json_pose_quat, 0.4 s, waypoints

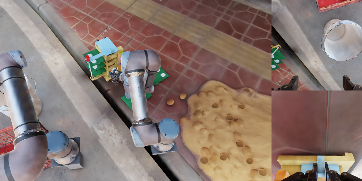R 649 -56 185, 63 31 -71, -44 90 0, 16. L 371 527 762, 49 1 -87, -2 100 0, 88. Camera -335 -2 1546, 51 -13 -85, -14 -99 6
{"right": {"position": [0.649, -0.056, 0.185], "rotation": [0.369, -0.210, 0.901, 0.085], "gripper": 0.016}, "left": {"position": [0.371, 0.527, 0.762], "rotation": [0.254, -0.010, 0.967, 0.001], "gripper": 0.088}}

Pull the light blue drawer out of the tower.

{"right": {"position": [0.563, -0.098, 0.185], "rotation": [0.370, -0.209, 0.901, 0.087], "gripper": 0.000}}
